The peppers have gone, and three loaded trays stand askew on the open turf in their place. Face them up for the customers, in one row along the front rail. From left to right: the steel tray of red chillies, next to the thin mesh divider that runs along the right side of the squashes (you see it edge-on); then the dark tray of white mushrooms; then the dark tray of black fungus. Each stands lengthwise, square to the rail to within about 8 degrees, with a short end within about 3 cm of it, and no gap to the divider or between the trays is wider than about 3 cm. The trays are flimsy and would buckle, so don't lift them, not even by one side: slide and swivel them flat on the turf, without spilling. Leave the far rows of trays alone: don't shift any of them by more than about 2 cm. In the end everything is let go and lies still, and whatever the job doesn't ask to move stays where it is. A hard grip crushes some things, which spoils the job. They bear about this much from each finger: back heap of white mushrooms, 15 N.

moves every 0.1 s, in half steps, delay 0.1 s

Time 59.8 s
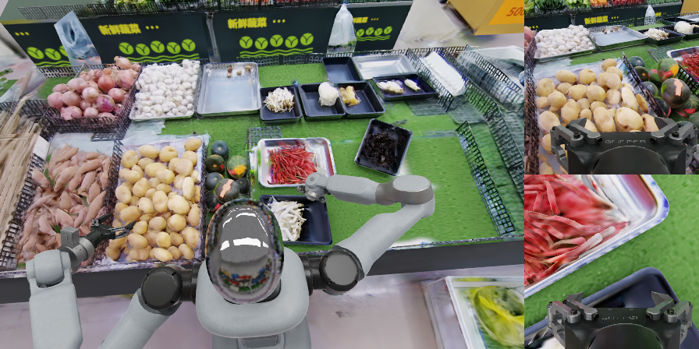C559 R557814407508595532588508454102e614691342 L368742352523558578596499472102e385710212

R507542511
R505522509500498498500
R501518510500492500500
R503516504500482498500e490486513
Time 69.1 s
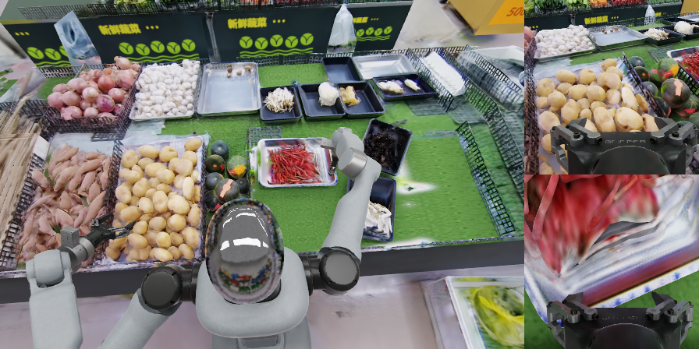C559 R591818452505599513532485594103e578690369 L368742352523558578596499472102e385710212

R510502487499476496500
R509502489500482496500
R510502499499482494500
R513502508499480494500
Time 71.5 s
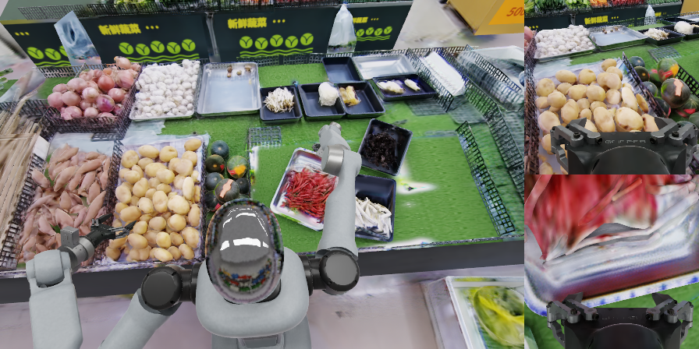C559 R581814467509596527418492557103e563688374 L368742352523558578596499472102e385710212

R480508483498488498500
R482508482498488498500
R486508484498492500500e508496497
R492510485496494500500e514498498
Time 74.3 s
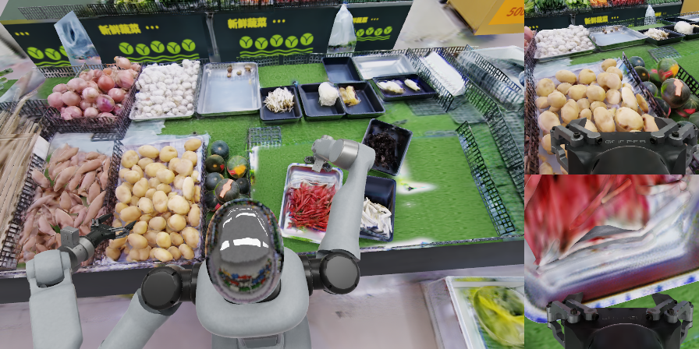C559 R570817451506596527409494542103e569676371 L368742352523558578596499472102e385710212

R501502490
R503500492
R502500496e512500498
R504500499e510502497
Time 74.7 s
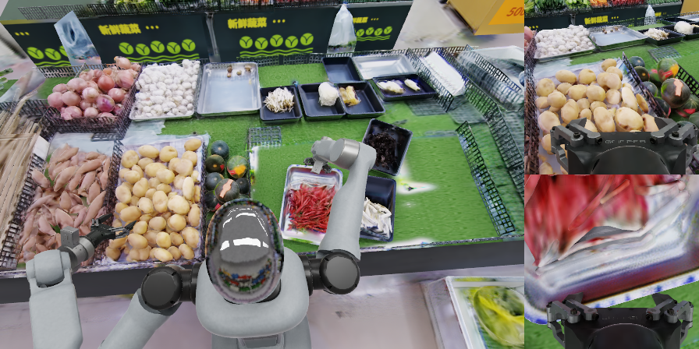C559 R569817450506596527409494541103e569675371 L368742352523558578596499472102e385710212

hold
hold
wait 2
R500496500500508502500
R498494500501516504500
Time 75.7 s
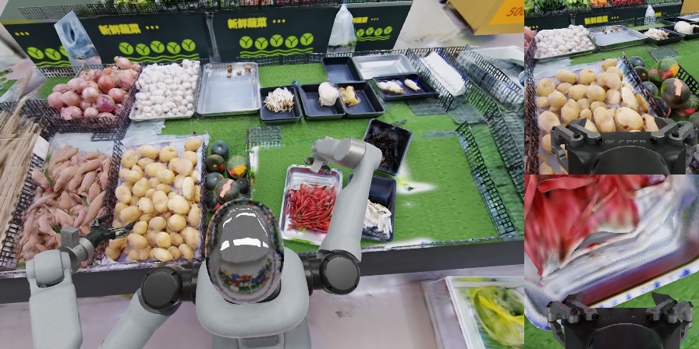C559 R569814447506596526415491552103e574672368 L368742352523558578596499472102e385710212

R511412457501520506500
R534432436500528512500e572436442
R549470428497528512500e575464447
R544490441497524510500
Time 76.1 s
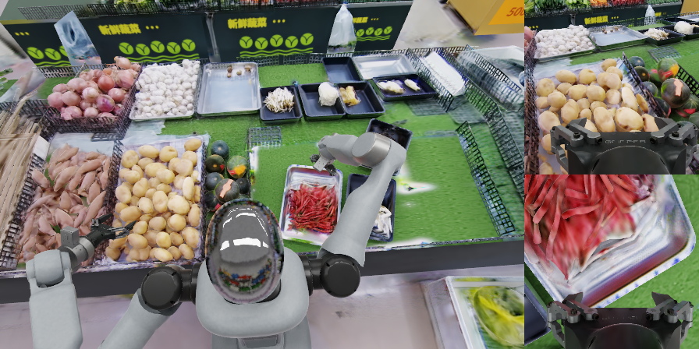C559 R572800439505597526423487563103e581659361 L368742352523558578596499472102e385710212

R539500448497522508500
R544502451499524508500
R545502449499528508500
R533502464499522506500
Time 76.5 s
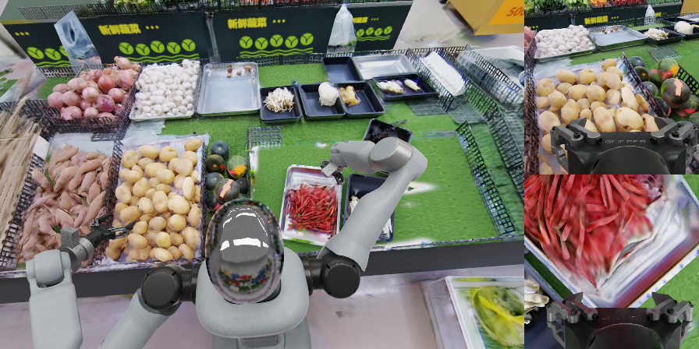C559 R581799427503597523436484575103e592656353 L368742352523558578596499472102e385710212

R531504466497522506500
R539506461497530508500
R544510457497534510500e551514460
R537512462497534510500e549518462
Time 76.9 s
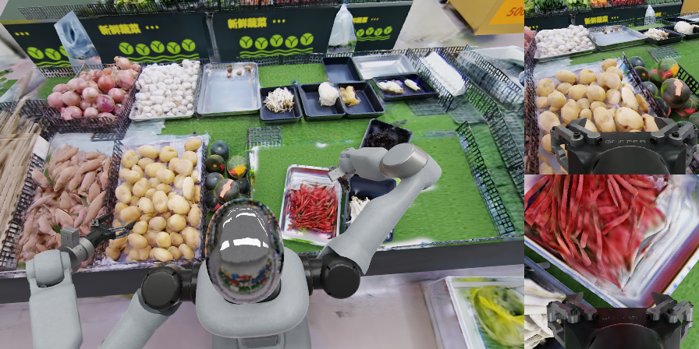C559 R589802416502598520456483588103e600657347 L368742352523558578596499472102e385710212

R528512471499534510500
R523512479499532508500
R515506490500520504500
R513506492499520506500
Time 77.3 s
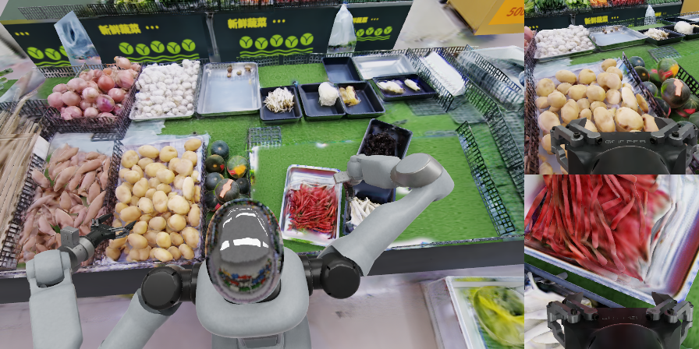C559 R595805409500598517477483596103e608660341 L368742352523558578596499472102e385710212

R513506490497524506500
R517506492498520504500
R510502499500518504500
R512502498500520504500
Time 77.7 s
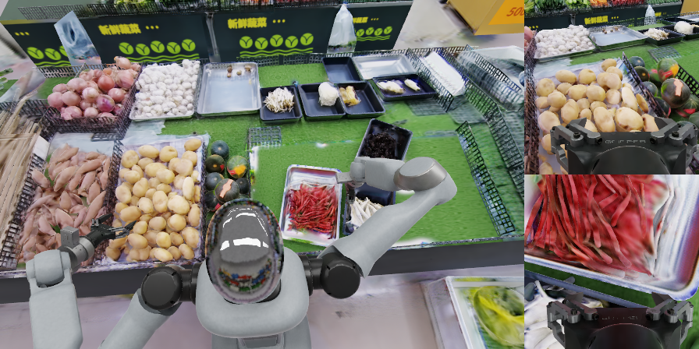C559 R597807406499599515493485599103e610662339 L368742352523558578596499472102e385710212

R511502495500520504500
R508502499500514502500
R508502501498516504500
R510502499498522504500
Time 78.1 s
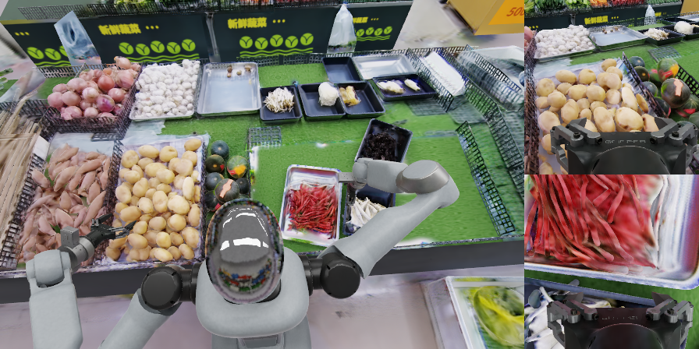C559 R598808404498599513506487599103e612664337 L368742352523558578596499472102e385710212

R512500500500520502500
R506498503500510502500
R501498506
R501496508
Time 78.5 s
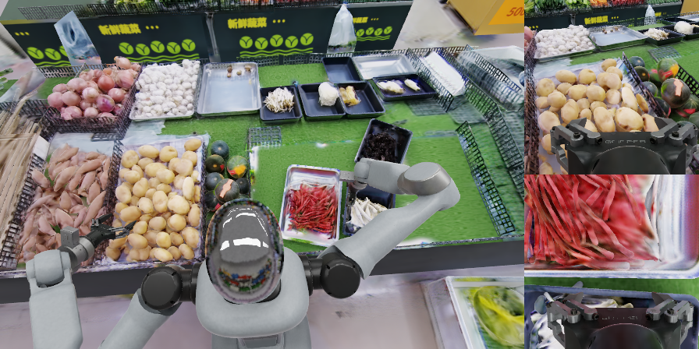C559 R600809403498599512516489598103e613665337 L368742352523558578596499472102e385710212

R501496506
R501496508
R501496508
R501496506
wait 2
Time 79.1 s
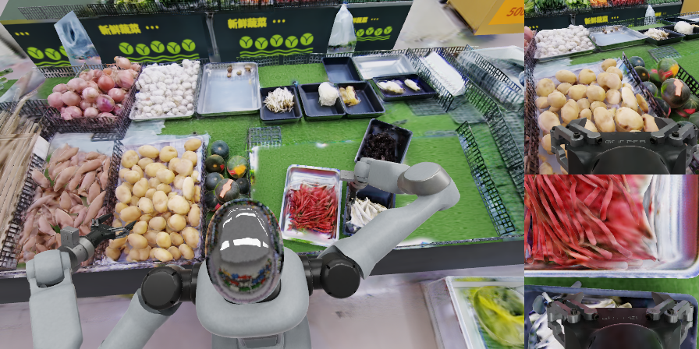C559 R600808404498599512517488598103e613666337 L368742352523558578596499472102e385710212

R495518507
R493540511502502500500
R495548507
R498544504
R499538508
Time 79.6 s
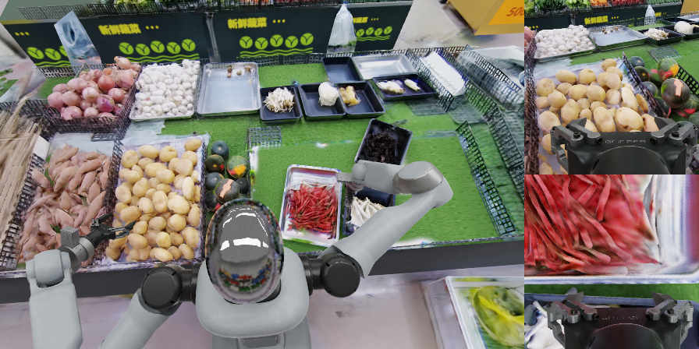C559 R599815406497599513518487598103e612670341 L368742352523558578596499472102e385710212

R501534506
R501532504
R500530504
R491522505
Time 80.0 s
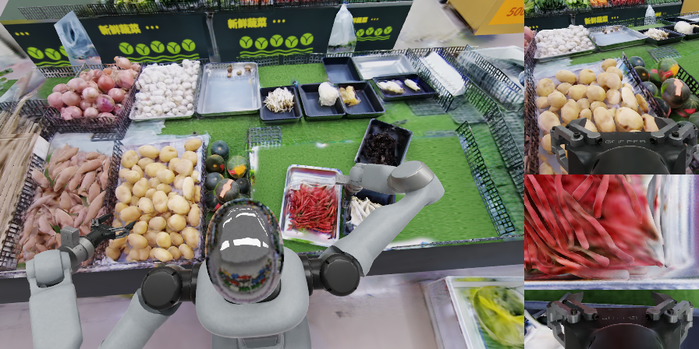C559 R598822407497599513518487598103e610674345 L368742352523558578596499472102e385710212

R483514504
R469506502500498500500
R452502500502496502500
R439500500501494504500
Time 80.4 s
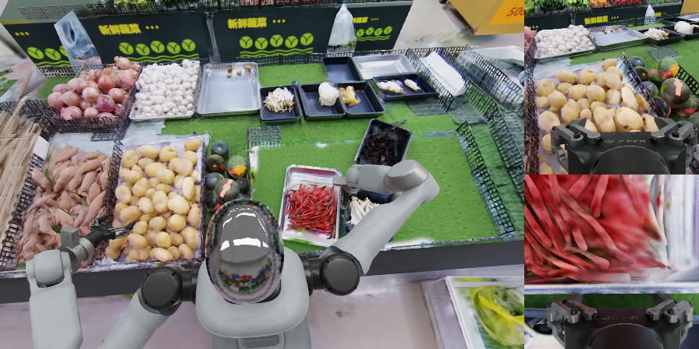C559 R596825407499599513517487598103e608676347 L368742352523558578596499472102e385710212

R440500499500492502500
R442500499502492502500
R440500497502492502500e493504507
R440500495500492502500
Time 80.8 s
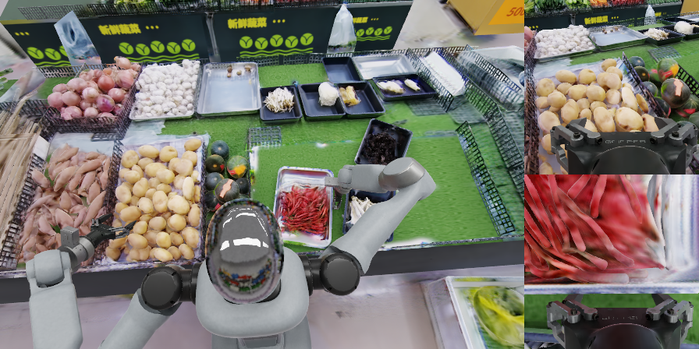C559 R587825407498599514514486598103e606675349 L368742352523558578596499472102e385710212

R440500497500492502500
R440500499502492502500
R442500497502490502500
R442500495500488502500
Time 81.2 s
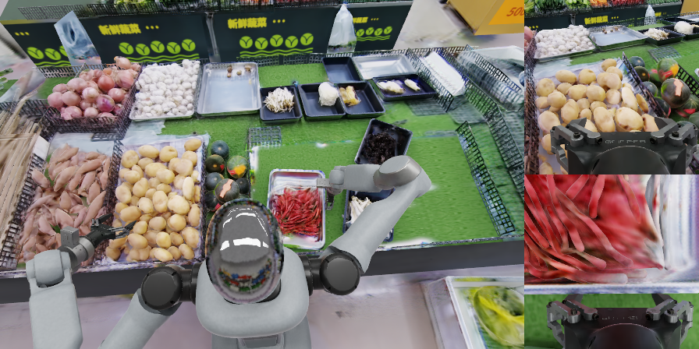C559 R576825407497599515509486599103e604676351 L368742352523558578596499472102e385710212

R442500497500488502500
R462500499500494502500
R466500498500494500500
R466500498500492500500
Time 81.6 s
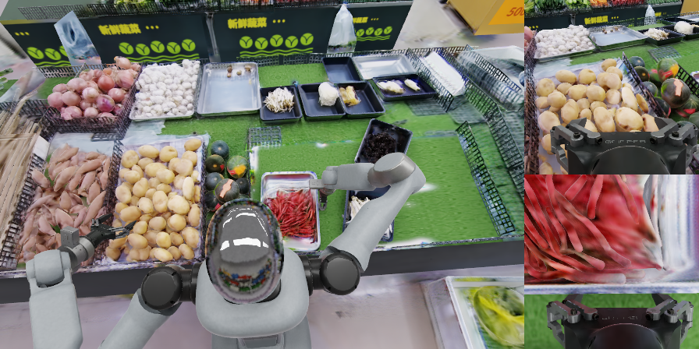C559 R568825406496599514503486599103e601676354 L368742352523558578596499472102e385710212

R460500497502490502500
R472500499502494502500
R478500497500496500500
R478500499500494500500
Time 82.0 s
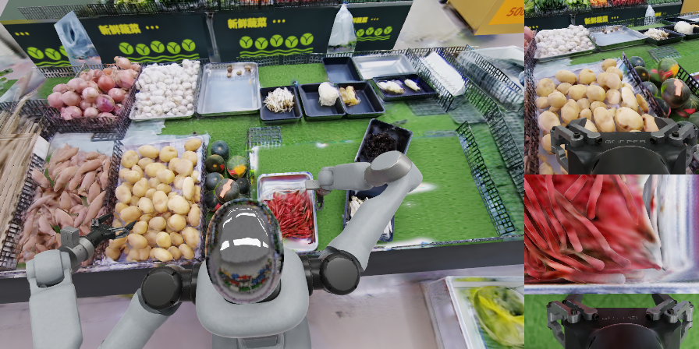C559 R564824406495599515499485599103e599676355 L368742352523558578596499472102e385710212

R474500499500494502500
R476500497500494502500
R482500498
R480500498
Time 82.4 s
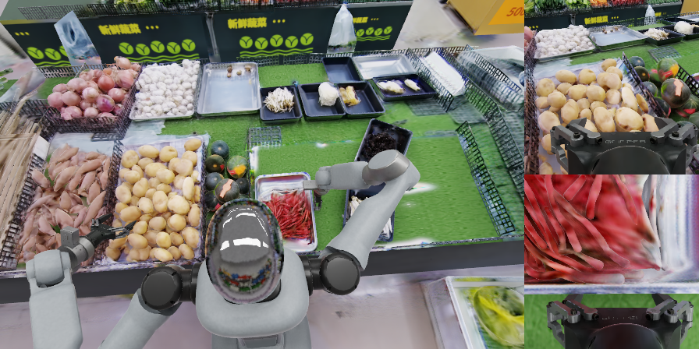C559 R561824406495599515496485599103e598675357 L368742352523558578596499472102e385710212

R478500497500494500500
R480500498
R486500496
R494502497
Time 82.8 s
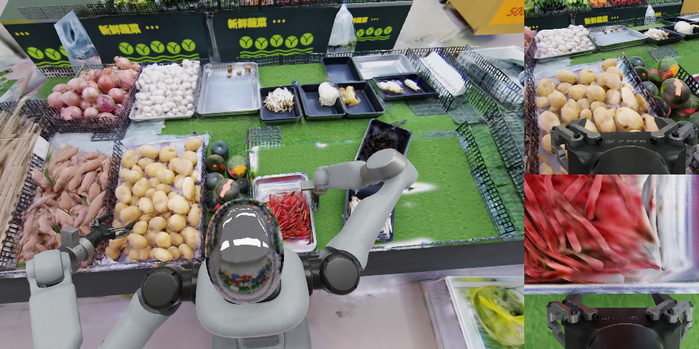C559 R559824406495599514494485599103e596675357 L368742352523558578596499472102e385710212

R494502497
R494502497
R494502497
R494500497
R494500497
R496500500
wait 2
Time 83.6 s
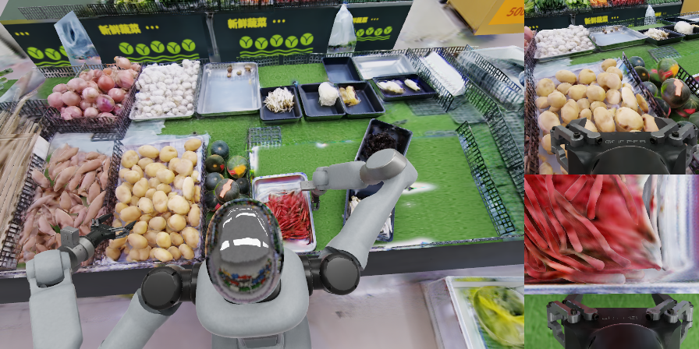C559 R558824406495599514494485599103e597675357 L368742352523558578596499472102e385710212

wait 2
R512486500
R525472497
R527436495
R524408489
R544408489502506500500
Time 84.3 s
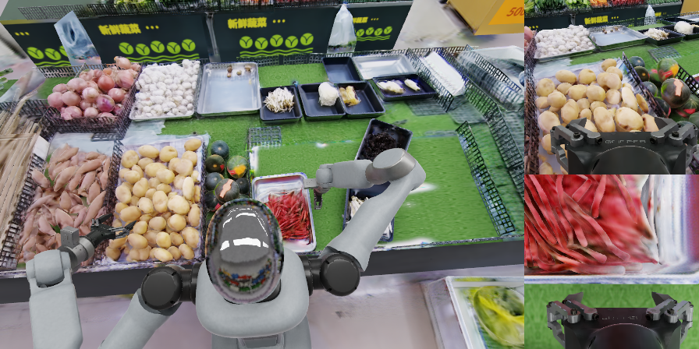C559 R560815404494599514493486599103e600669353 L368742352523558578596499472102e385710212

R573424483500510500500
R589462483498510498500
R582488490500508498500
R584502486500508498500
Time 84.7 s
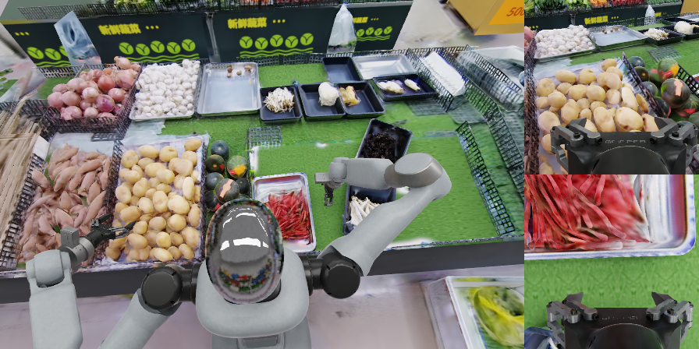C559 R572803402494599514497486599103e608661341 L368742352523558578596499472102e385710212

R559500493500506498500
R559500493500506498500
R571500493500506500500
R588502487498510498500
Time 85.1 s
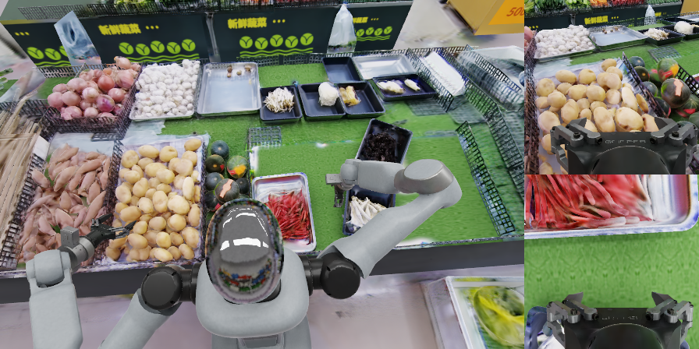C559 R583803400494599514499486599103e612661336 L368742352523558578596499472102e385710212

R561500494500508498500
R557500495500506498500e522512470
R572502491500506498500
R584502490500508500500
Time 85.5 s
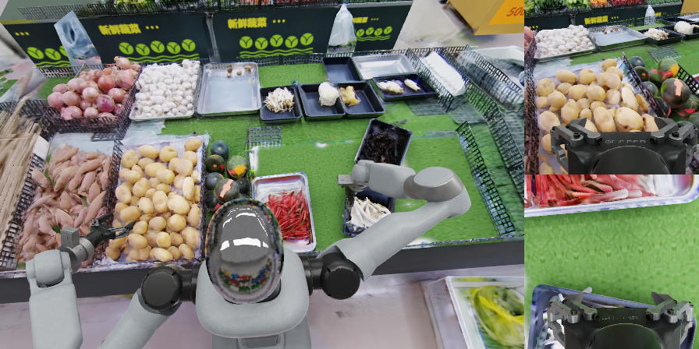C559 R593803398494599513502487599103e616662330 L368742352523558578596499472102e385710212

R560502491500506498500
R561502494500508498500
R572502491500508498500
R588504487500508498500
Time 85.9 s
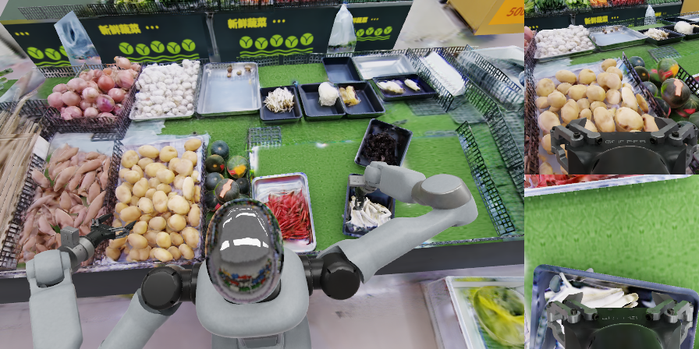C559 R606803396494599514506487599103e620664325 L368742352523558578596499472102e385710212

R558504489
R562504492500508498500
R572504489498508498500
R586506487498508498500
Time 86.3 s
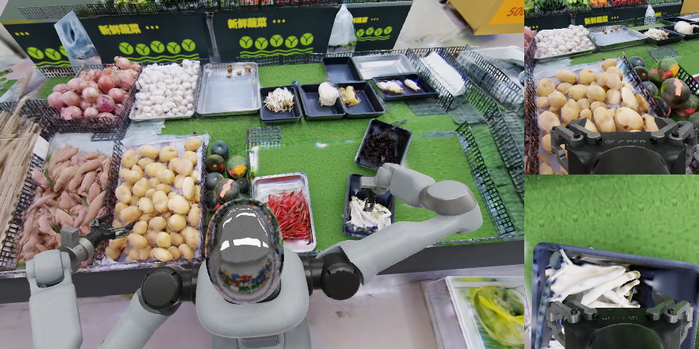C559 R618804395494599514509487599103e622665321 L368742352523558578596499472102e385710212

R560506491500506498500
R562508490500506498500
R570508487498506498500
R589510483499510496500
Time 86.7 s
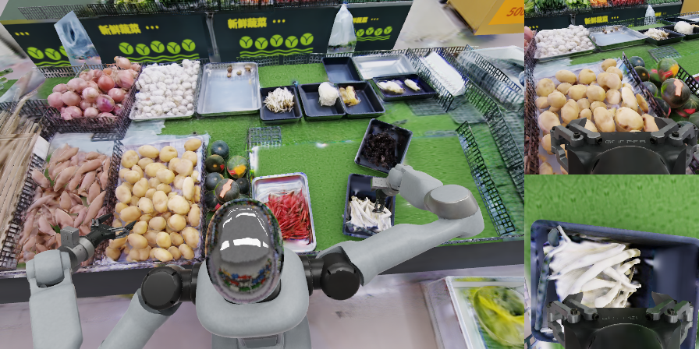C559 R629805394494599514512487598103e624668319 L368742352523558578596499472102e385710212

R558508487498506498500e510518487
R558510485498506498500e509520491
R566512490500508500500
R580514486500510498500
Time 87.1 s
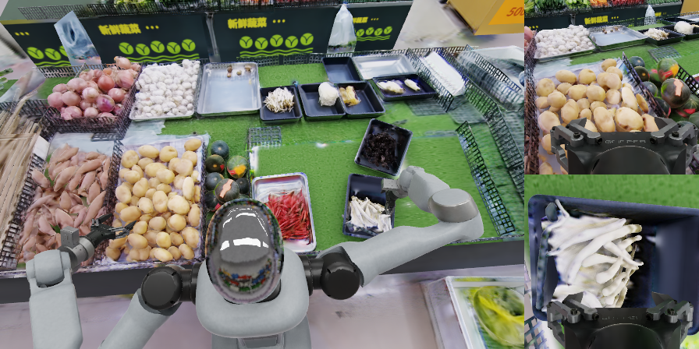C559 R639806392495599513514488598103e625671317 L368742352523558578596499472102e385710212

R580514486498508498500
R572514487498508498500
R568512488499508496500
R547506492
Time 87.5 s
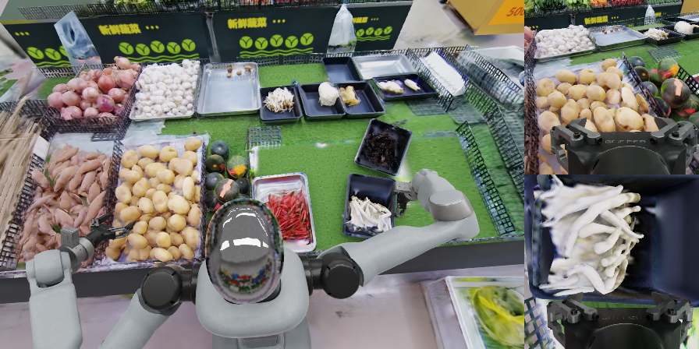C559 R654809390496599513519488597103e625675319 L368742352523558578596499472102e385710212

R541504493500504498500
R535504494
R535506492498506498500
R529504494
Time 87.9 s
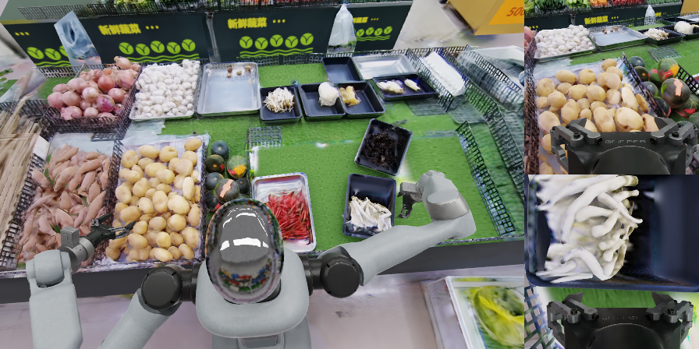C559 R660810389496599513521488597103e625677321 L368742352523558578596499472102e385710212

R527502495
R525502493
R523504493500504498500
R523504495
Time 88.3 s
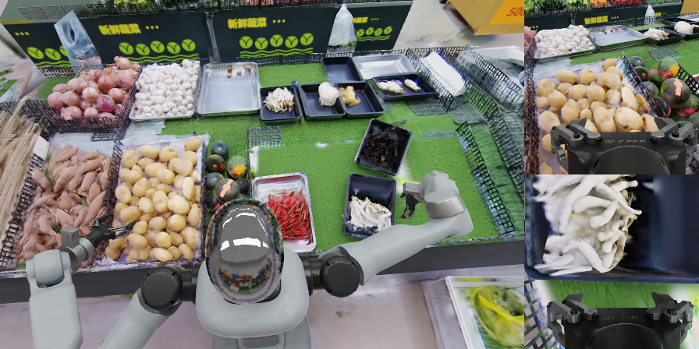C559 R663811389496599513522488597103e625679322 L368742352523558578596499472102e385710212

R519502494
R515500496
R510500497
R508500497
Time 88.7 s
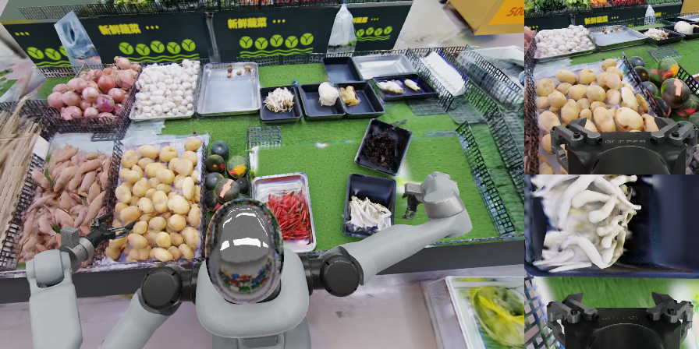C559 R665811388496599513523488597103e625680323 L368742352523558578596499472102e385710212

R508498497
R508498497
R506500497
R506500497
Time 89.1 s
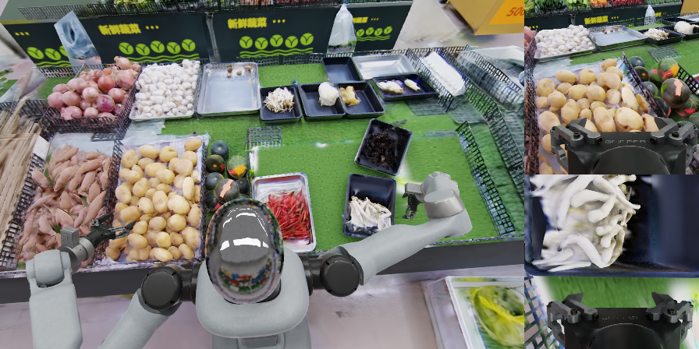C559 R666811388497599513523488597103e625680323 L368742352523558578596499472102e385710212

R504500497
hold
hold
hold
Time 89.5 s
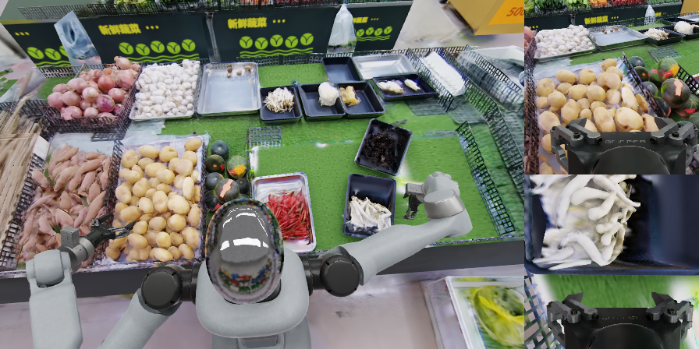C559 R666811388497599513523488596103e625680322 L368742352523558578596499472102e385710212

hold
R498528502498502500500
R497556506
R497570508
R501572508
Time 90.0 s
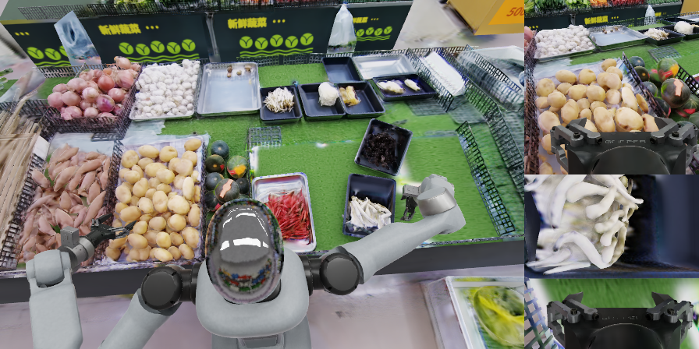C559 R666818389497599513525488596103e623684327 L368742352523558578596499472102e385710212

R493552507
R485530508
R474510511
R467502510
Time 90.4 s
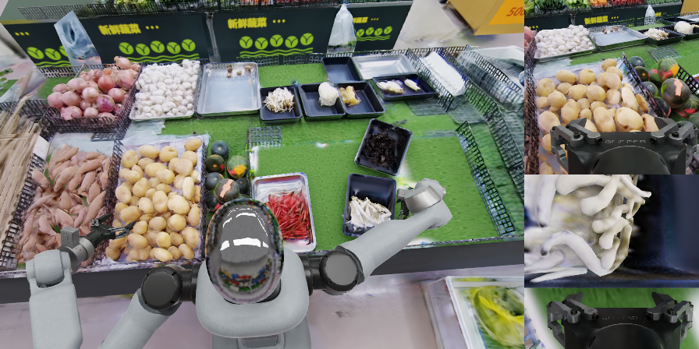C559 R664827390498599512524489596103e621690332 L368742352523558578596499472102e385710212

R455500504
R443500503
R431500503501494504500
R429500503501492504500
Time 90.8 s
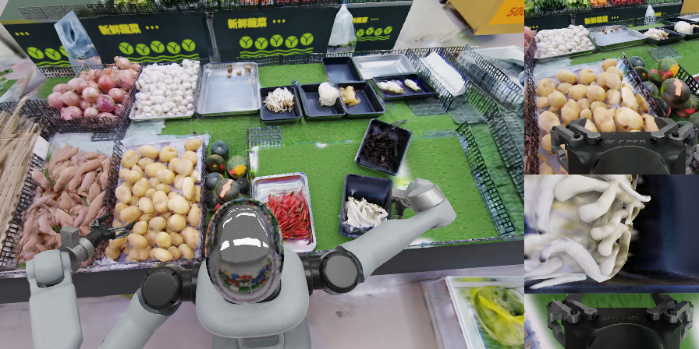C559 R657827390499599512524489596103e621686331 L368742352523558578596499472102e385710212

R431500503502492502500
R431500503500492502500
R429500503500490502500
R431500505500488502500
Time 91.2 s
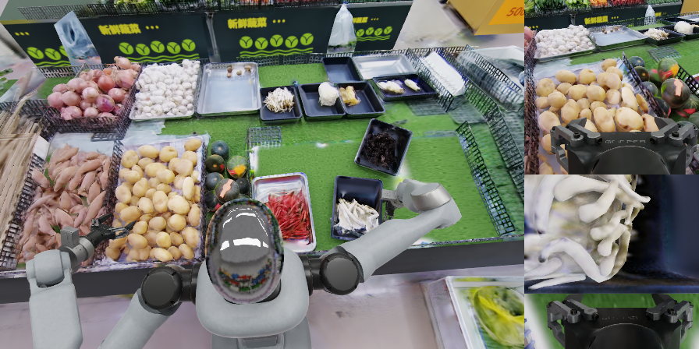C559 R647827390499599512520489597103e621682330 L368742352523558578596499472102e385710212

R431498505500486502500
R435498506502484500500
R455498504502490500500
R459500503500492502500
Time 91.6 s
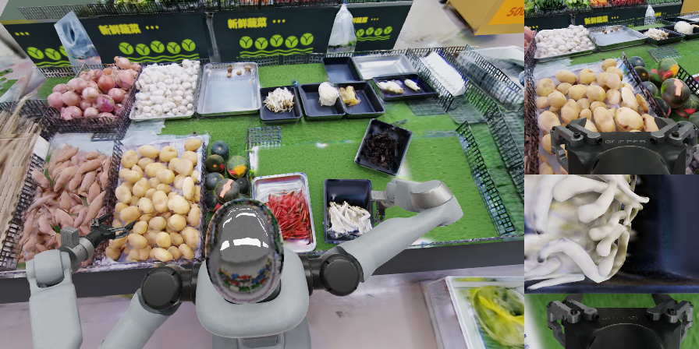C559 R635827390498599512510488599103e621679331 L368742352523558578596499472102e385710212

R461500503500490500500
R457500503500488500500
R468500502500492502500
R475498503500494502500
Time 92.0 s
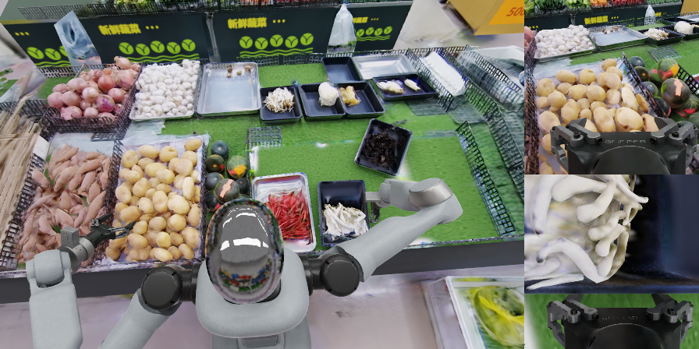C559 R630827390499599512505488599103e620677331 L368742352523558578596499472102e385710212

R477498503500494500500
R475500503500494500500
R475500503500494502500
R480500501
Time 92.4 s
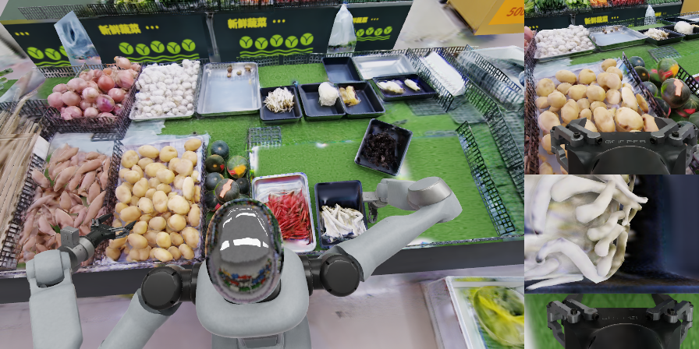C559 R626827390498599512501488599103e619677332 L368742352523558578596499472102e385710212

R479498503500494500500
R477498503500492500500
R482500502
R490500501
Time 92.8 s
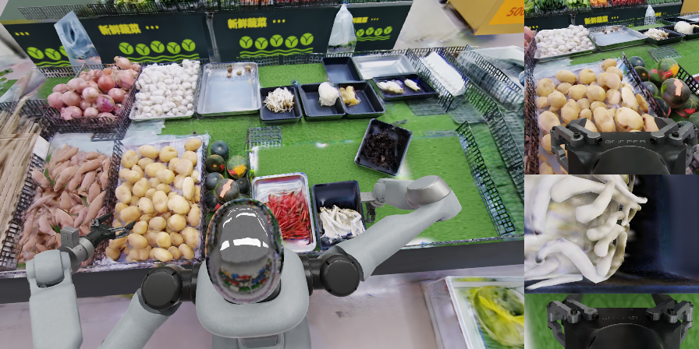C559 R624827390498599512497488599103e619676333 L368742352523558578596499472102e385710212

R492500501
R492500501
R492500501
R492500501
R494500501
R496500501
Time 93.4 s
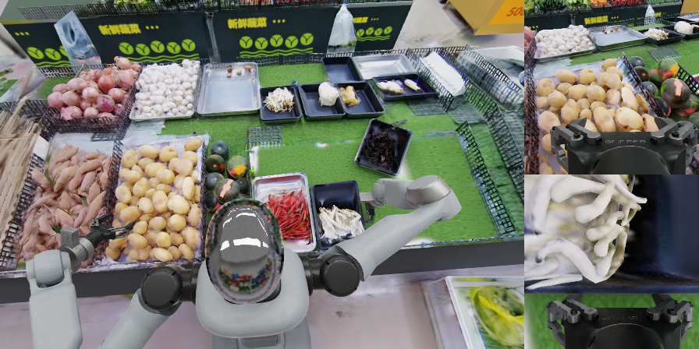C559 R623827390498599512497488599103e619676333 L368742352523558578596499472102e385710212

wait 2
R510486499
R522474499
R523440493502504498500
R518412486502506498500
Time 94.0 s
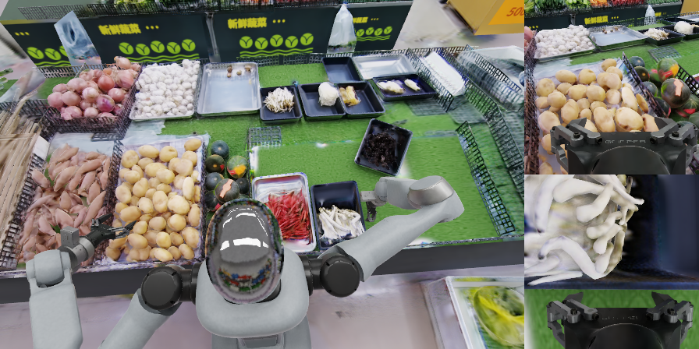C559 R624823390497599512496488599103e620673330 L368742352523558578596499472102e385710212

R523406511509516495500
R540414533513528490500
R547448544513526492500
R550478551513522494500e505512495
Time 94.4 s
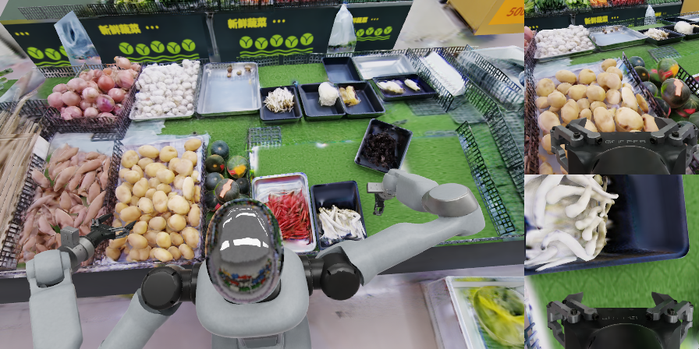C559 R629807393503599517507483598103e623666319 L368742352523558578596499472102e385710212

R556490551511522491500e503520506
R536494531507514495500
R536492533507512495500
R549492544511518493500
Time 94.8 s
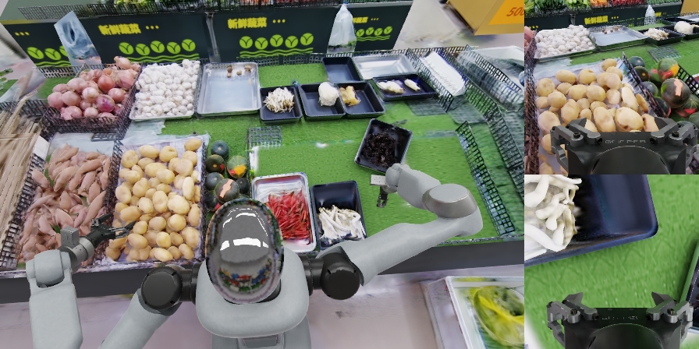C559 R637803403510597524519475595103e623668320 L368742352523558578596499472102e385710212

R558488556513520492500
R538494531507512495500
R538492531507512495500
R549490544511518495500
